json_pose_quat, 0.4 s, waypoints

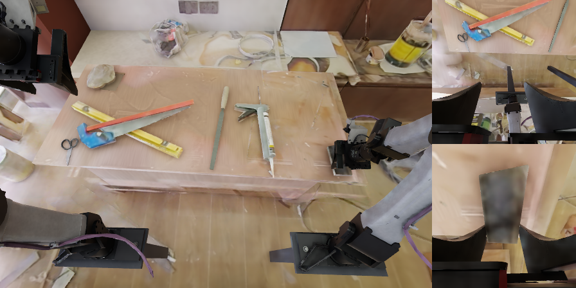R 298 -467 32, 35 1 -94, -1 -100 -2, 63. L 278 359 452, 46 1 -89, -1 -100 -2, 87. Camera -29 2 759, 49 2 -87, 2 -100 -1
{"right": {"position": [0.298, -0.467, 0.032], "rotation": [0.008, -0.984, 0.007, -0.177], "gripper": 0.063}, "left": {"position": [0.278, 0.359, 0.452], "rotation": [0.008, -0.972, 0.008, -0.234], "gripper": 0.087}}

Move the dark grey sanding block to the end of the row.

{"right": {"position": [0.299, -0.471, 0.015], "rotation": [0.000, -0.984, 0.021, -0.178], "gripper": 0.023}}
